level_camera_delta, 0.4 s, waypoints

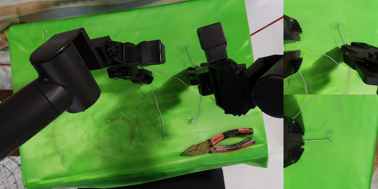R 152 749 113, -10 95 30, 95 0 30, 0. L 15 746 118, 48 88 2, 4 0 -100, 20. Camera 773, -1 100 6, 100 1 0

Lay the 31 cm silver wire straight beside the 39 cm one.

R500500500500500500499 L500508500500500500501
